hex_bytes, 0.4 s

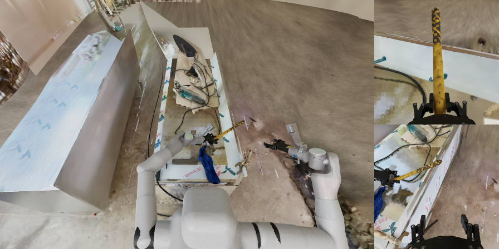R 513 803 515, -32 60 73, 93 4 38, 70. L 222 973 656, 84 42 35, 38 0 -92, 22. Camera 1051, 1 78 63, 100 -1 0

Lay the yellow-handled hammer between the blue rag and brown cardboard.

8008008008008008000007D572D7A6AED80769DFFF
